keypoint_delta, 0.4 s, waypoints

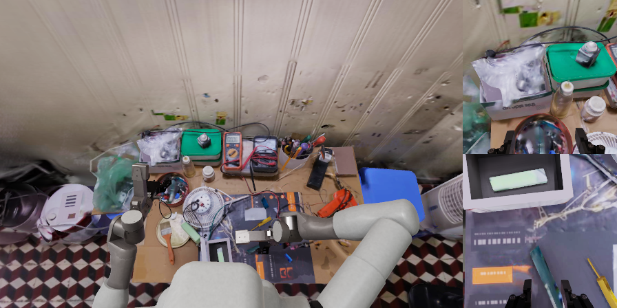R 91 1201 190, -31 95 -2, -2 2 100, 34. L -281 1019 401, 10 56 82, 99 -2 -11, 70. Camera 1292, -1 90 44, 100 1 0

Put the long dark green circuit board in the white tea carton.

R549495532518498476478496477
